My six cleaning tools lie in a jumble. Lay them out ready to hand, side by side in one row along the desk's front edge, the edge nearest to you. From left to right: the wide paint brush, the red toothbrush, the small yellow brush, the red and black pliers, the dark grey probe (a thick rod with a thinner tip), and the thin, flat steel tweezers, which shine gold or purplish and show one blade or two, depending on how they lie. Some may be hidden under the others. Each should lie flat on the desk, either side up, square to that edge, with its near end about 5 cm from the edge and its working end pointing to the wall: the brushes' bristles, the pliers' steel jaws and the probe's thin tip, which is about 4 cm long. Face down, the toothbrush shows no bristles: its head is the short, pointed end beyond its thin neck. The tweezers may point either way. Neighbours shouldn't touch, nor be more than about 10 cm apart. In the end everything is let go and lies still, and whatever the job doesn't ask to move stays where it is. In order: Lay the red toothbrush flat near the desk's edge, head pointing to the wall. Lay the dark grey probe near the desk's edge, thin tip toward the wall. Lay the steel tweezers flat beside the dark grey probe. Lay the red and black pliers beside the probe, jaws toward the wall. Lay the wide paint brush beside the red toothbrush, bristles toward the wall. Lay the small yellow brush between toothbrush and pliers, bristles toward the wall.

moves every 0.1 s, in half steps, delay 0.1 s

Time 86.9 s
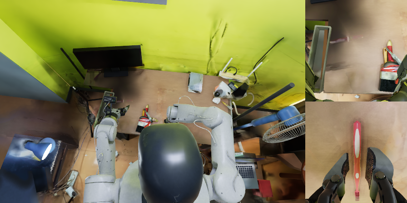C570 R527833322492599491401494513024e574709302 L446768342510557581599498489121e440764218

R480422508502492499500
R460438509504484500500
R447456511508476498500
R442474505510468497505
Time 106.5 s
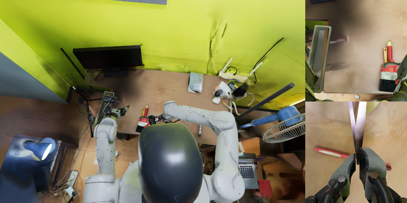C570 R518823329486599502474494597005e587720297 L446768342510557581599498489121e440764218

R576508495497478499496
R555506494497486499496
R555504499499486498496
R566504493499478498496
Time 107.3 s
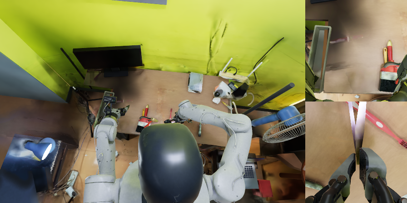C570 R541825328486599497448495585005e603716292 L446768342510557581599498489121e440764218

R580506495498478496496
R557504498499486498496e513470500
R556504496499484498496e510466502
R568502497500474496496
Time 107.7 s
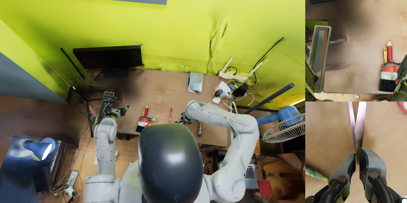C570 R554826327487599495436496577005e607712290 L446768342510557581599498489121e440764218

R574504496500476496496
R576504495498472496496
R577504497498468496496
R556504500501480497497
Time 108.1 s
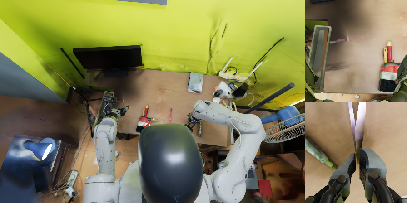C570 R568826326490599492420497561005e610707290 L446768342510557581599498489121e440764218

R553504498501476497497e498476505
R560504494498466496497e496474506
R566502498499462494497
R557502498500462496497
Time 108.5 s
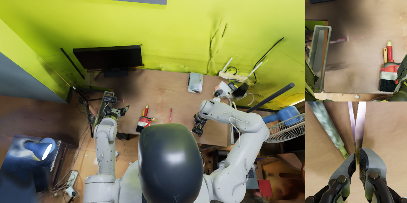C570 R580827326493599490409498541005e610703290 L446768342510557581599498489121e440764218

R550504497500464496497
R546506497500468496497
R539506498501478497497
R535508498499484498497
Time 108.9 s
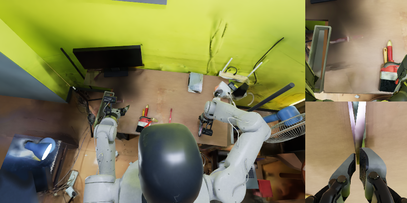C570 R588828325497599490402499520005e610701290 L446768342510557581599498489121e440764218

R532508497499492498497
R529510496
R526512494
R527514495
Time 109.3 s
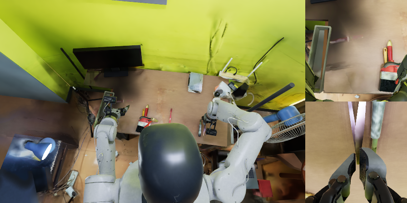C570 R593829325498599490401499516005e611702290 L446768342510557581599498489121e440764218

R522518495
R520520494
R512522494
R506520495
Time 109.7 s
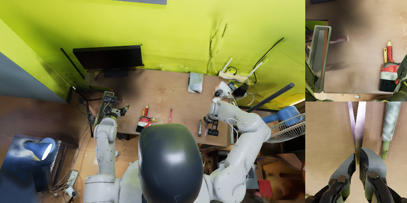C570 R597833325498599490401500517005e611704289 L446768342510557581599498489121e440764218

R501518497
R499516498
R499514498
R499514498
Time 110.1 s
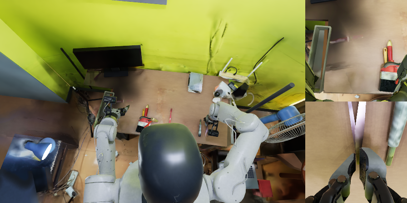C570 R597836324498599489401500517005e610706290 L446768342510557581599498489121e440764218

R498512501
R497508499500498500515
R497504499500498500515
R499502498500500500511
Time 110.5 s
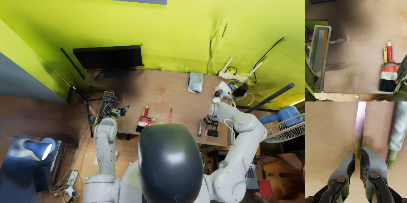C570 R597837325498599490401500516017e609708290 L446768342510557581599498489121e440764218

hold
hold
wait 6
R500474500
R500450500
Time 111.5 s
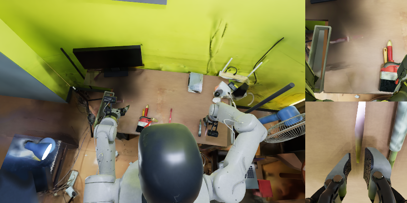C570 R597836324498599489401500516018e610705290 L446768342510557581599498489121e440764218

R479424504
R455412500500502500500
R435438500499504503505
R429470498501506502505
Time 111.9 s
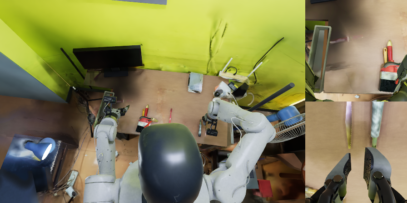C570 R589822324498599489402500518020e612697289 L446768342510557581599498489121e440764218

R427486493
R446490496499500503500
R447494498499504503500
R439498495501508502500
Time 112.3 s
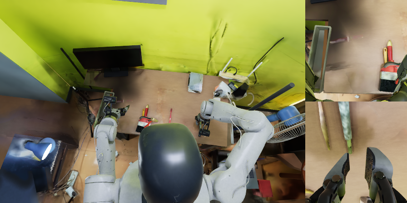C570 R578820323497599489403500522023e610696290 L446768342510557581599498489121e440764218

R424500492499506503500e485518510
R447500493
R445500494499504503507
R436500494499508503507
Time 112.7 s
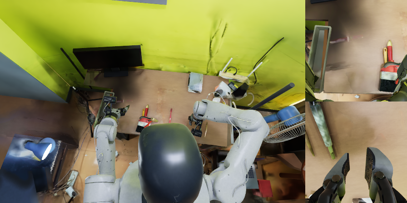C570 R566820322496599489404499527026e607699292 L446768342510557581599498489121e440764218

R423498490500508504500
R447498493501506502500
R447500493499506503500
R436500494499510503500e464504518
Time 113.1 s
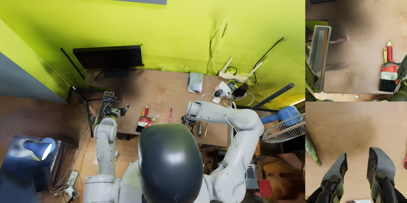C570 R554819320494599489406498533029e603701294 L446768342510557581599498489121e440764218

R424500492499510503500e456504520
R451500496
R451500496499506503507
R437500496499512503507
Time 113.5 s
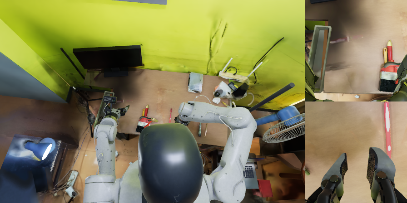C570 R542819319491599489408496539032e596702297 L446768342510557581599498489121e440764218

R424498492499510503500e451502518
R447500493e455490517
R453498500503506501500
R442498501501514502500
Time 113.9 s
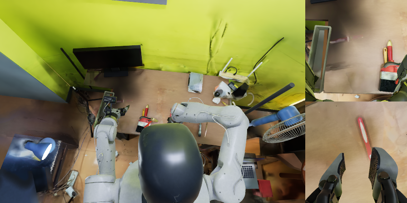C570 R530819318489599490411495546036e589704300 L446768342510557581599498489121e440764218

R434498493499510503500e454504512
R432500494501512502500e450500512
R430500495501514502500
R451500496502508504500
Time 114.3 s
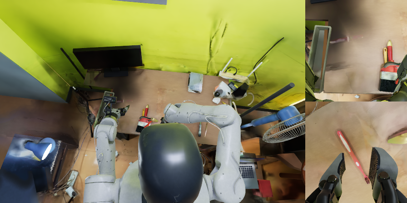C570 R516819317486599490417494555036e581705301 L446768342510557581599498489121e440764218

R455500496502510504500
R448500495499514503500e462502504
R438498493500512504500e455502505
R447500498503510501500
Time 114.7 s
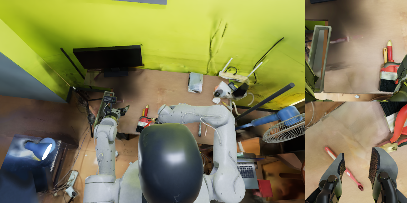C570 R505819315483598492422492562036e575707302 L446768342510557581599498489121e440764218

R456500498501508502500
R455500496499506503500
R463500499
R465498498
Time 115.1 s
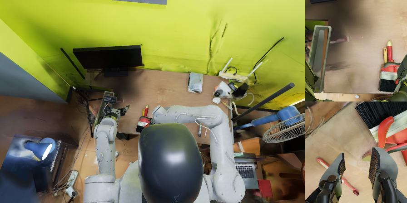C570 R497819315482598492425491566036e569708302 L446768342510557581599498489121e440764218

R470498498
R472500498
R475500499
R475500499e472494498
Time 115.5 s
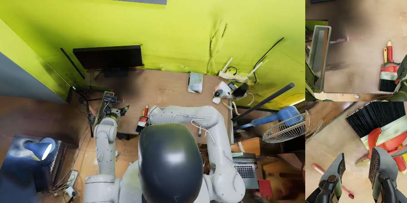C570 R492819314482598493425491566036e564709302 L446768342510557581599498489121e440764218

R474500498e472492498
R478498500
R487498502
R487500502
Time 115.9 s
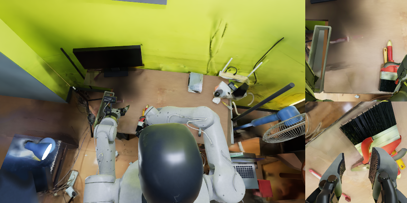C570 R487818314482598492425491566036e560709301 L446768342510557581599498489121e440764218

R486500503
R484500499
R486500498
R486500498
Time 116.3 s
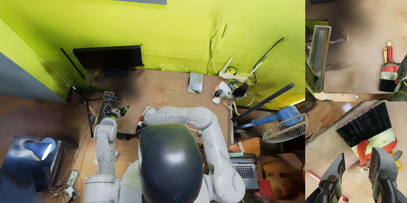C570 R485818314482598493425491566036e558709301 L446768342510557581599498489121e440764218

R486500498e480492497
R488500499e481490498
R496500505
R498498505
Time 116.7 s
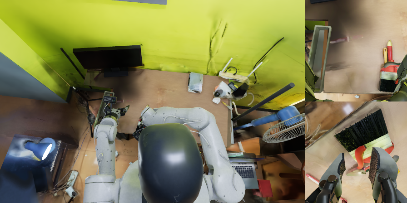C570 R483819313482598492425491566036e555709300 L446768342510557581599498489121e440764218

R500498504
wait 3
R511512517502502499500
R522524529
R524544530
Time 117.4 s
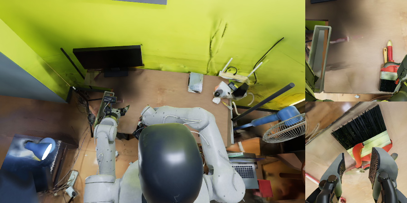C570 R484820316481598493426490566036e555711300 L446768342510557581599498489121e440764218

R523558527
R514550513
R503536501
R498522496
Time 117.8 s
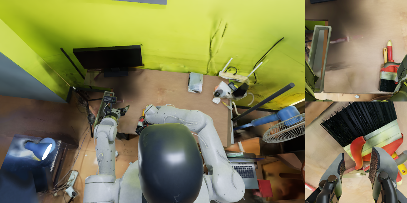C570 R487829320482598494426490567036e554716298 L446768342510557581599498489121e440764218

R498516496
R499508498500500500465
R501504497500500500465
R502502499500500500479
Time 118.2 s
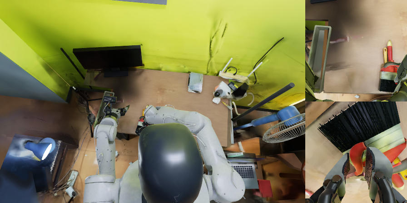C570 R486831320482598494426491567019e552718298 L446768342510557581599498489121e440764218

R502502499500500500482
R502502499500500500482
R502502499500500500482
R502494499
R502486499
R501470502
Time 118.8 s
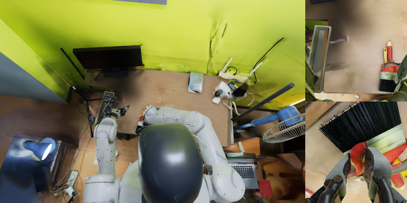C570 R487830319482598493426491566019e553716298 L446768342510557581599498489121e440764218

R498458505
R498454505
R500456504
R500474504
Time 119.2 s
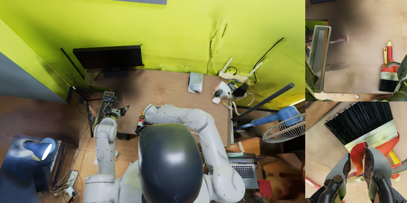C570 R487823319482598493426491567019e555712300 L446768342510557581599498489121e440764218

R500490504
hold
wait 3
R524500499501496497490
R548502498501492497490
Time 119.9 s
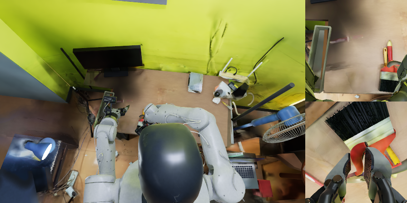C570 R488821319482598493425491566019e558710301 L446768342510557581599498489121e440764218

R569506498503488496490
R575506498502486495490
R576506495502484495490
R549504500503490496490
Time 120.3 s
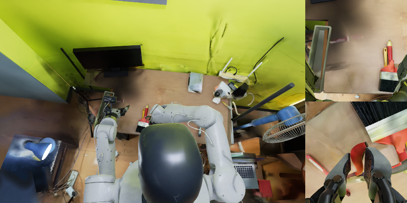C570 R502822318486599493418492557019e565706302 L446768342510557581599498489121e440764218

R551504499503488496490
R561504496503480496490
R579506496504478494490
R552504500503488496490
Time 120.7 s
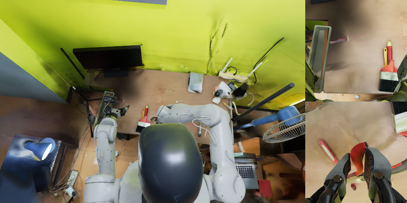C570 R514823318489599494411493545019e570703302 L446768342510557581599498489121e440764218

R551504499503488496490
R563504497504478495490
R578506494504476494490
R550504497502488495490
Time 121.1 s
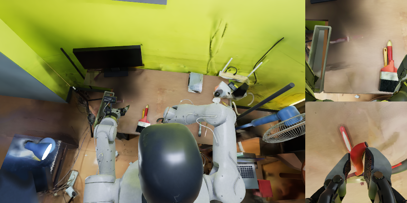C570 R525824317493600496406495533019e575699302 L446768342510557581599498489121e440764218

R550504497503486496490
R563506495506474495490
R567506495505478493490
R563504495504476495490
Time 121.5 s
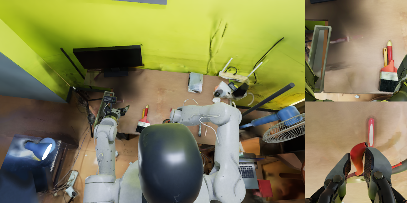C570 R536825316497600498402497519019e579696302 L446768342510557581599498489121e440764218

R570504496506468495490
R552504496504480495490
R543502496505480497490
R550504497509468495490
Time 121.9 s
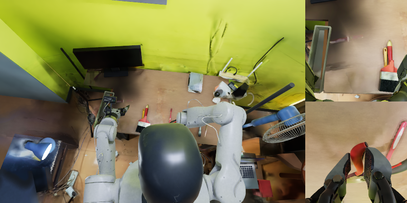C570 R546826316499600503400499499019e582692301 L446768342510557581599498489121e440764218

R560506494510466493490
R554506495509466495490e516490496
R547506496510464497490e516492496
R543506496510466497490
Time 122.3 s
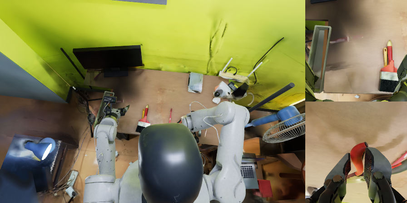C570 R557827316500599511404503473019e583690301 L446768342510557581599498489121e440764218

R538506494506474499490
R533508494506478499490
R529508496504486498490
R527510495
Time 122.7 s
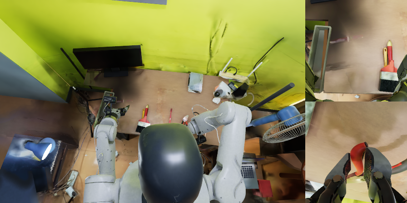C570 R563828315498599515410505457019e585689301 L446768342510557581599498489121e440764218

R523512497
R523514497
R521518496
R517520498
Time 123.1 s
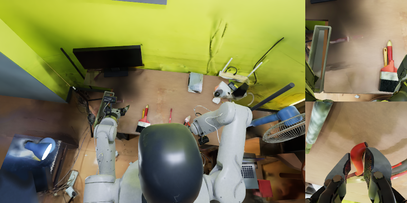C570 R567831315498599515410505457019e586691301 L446768342510557581599498489121e440764218

R511520499
R506518499
R504516498
R501516497
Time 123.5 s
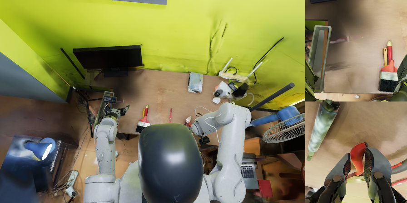C570 R569834315499599515410505458019e586694301 L446768342510557581599498489121e440764218

R499516498
R499516498
R497512499
R498506501500498500515
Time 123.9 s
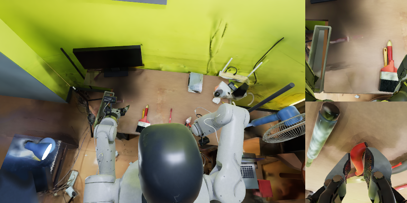C570 R569837315499599515410505458019e586696301 L446768342510557581599498489121e440764218

R496502502500498500515
R498500501500498500512
hold
hold
